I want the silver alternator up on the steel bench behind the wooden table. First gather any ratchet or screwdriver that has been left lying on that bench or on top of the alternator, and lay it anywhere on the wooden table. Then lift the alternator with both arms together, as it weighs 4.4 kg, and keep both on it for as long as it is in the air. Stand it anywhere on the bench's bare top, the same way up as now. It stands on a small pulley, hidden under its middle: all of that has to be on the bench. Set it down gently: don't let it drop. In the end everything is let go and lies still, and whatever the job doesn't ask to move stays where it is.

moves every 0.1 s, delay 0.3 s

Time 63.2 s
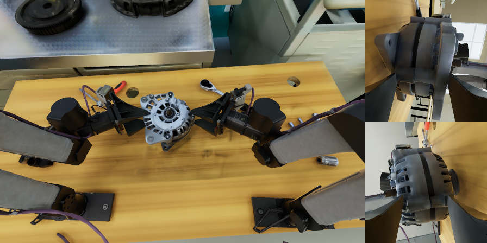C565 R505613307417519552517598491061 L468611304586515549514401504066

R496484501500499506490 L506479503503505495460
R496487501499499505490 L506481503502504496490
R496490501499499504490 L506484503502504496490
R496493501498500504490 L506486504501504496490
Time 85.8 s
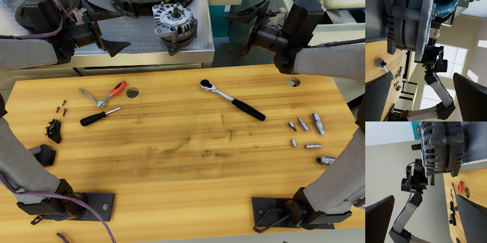C565 R527586368424512564506599488087 L449586369579515559505402518086

R503527504495503497500 L502485500506501501500
R503528504494503496500 L503485500506501501500
R503528504494503496500 L502486500505501501500
R503528504494503497500 L502488500504501501500
R503528504494503497500 L502491500504501501500
R503528504494503497500 L502492501504501501500
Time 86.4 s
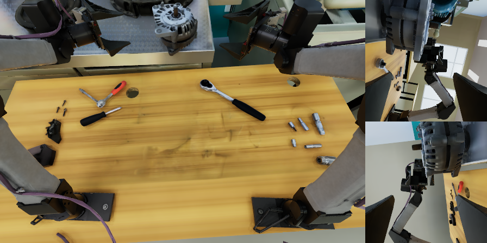C565 R527586368424512564506599488087 L449585369579514559505402517086

R503528504494503497500 L502492501503501501500
R503528504494503497500 L502492501503501500500
R503528504494503497500 L502491501504501500500
R503528504494503496500 L502492501503501500500
R503527504494503497500 L502493500
R502524503496502497500 L502493500
R502522503497502497500 L502493500
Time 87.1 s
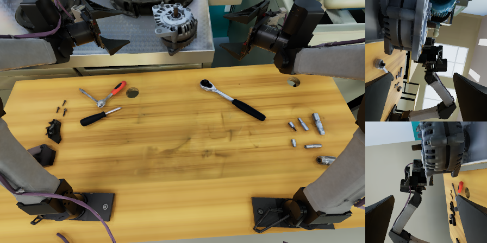C565 R527586368424513564506599487087 L449584369579513560505401515086

R502522503497502497500 L502493500
R501521503497501498500 L502493500
R501520503497501498500 L502493500
R501520502497501498500 L502493500
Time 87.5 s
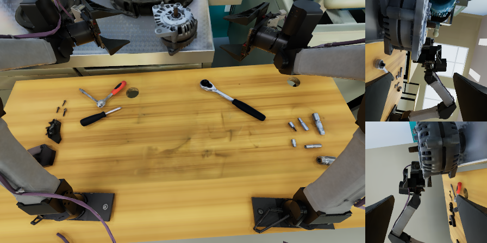C565 R527588368425514565506599486087 L449584369579513560505401515086

R501520502497501498500 L502494500
R501520503497501498500 L502494500
R501519503497501498500 L502495500
R501519503497501498500 L502496500
R501519503497501498500 L502496500
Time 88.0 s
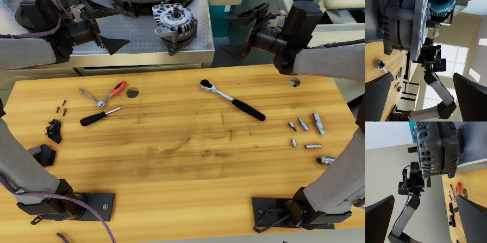C565 R527588368426514565506599486087 L449584369579513560505401515086

R501519503497501498500 L502496500
R501519503497501498500 L502497500
R501519503497501498500 L502499500
R501517502497500498500
R500513501
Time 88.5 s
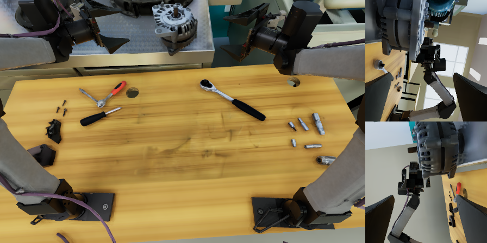C565 R527588368426514565507599486087 L449583370579512560505401514086

R500509500
R500508501
R500508501
R500508500
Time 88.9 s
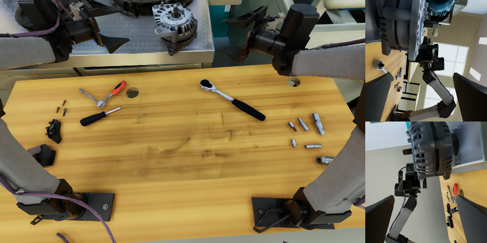C565 R528591369426516565508599485087 L449582370579512560505401514086

R500507500
R500508501
R500508501
R500508500
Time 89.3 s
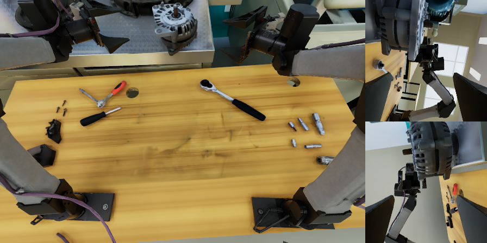C565 R528591369426516565508599485087 L449582370579512560505401514086

R500507500
R500508501
R500507501
R500507501
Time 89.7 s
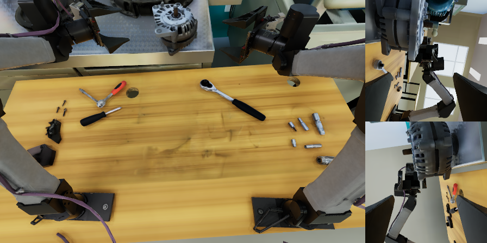C565 R528591369426516565508599485087 L449582370579512560505401514086

R500507501
